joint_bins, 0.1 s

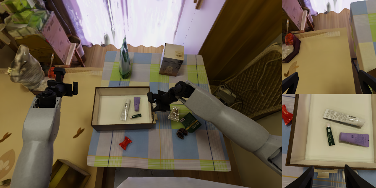R joints -23 -38 52 99 5 -28 59, 459 -18 161, -4 58 -82, 100 9 2, 44. L joints -11 24 11 -104 12 44 8, 563 443 215, 78 8 -62, -1 -99 -15, 89. Torso joints -170. Base. Head 0 62. Camera 159 61 860, 47 -2 -88, 1 -100 2

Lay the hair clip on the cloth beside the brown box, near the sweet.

133 126 125 125 128 132 128 129 128 128 128 128 128 128 128 251 128 128 128 128 128 128
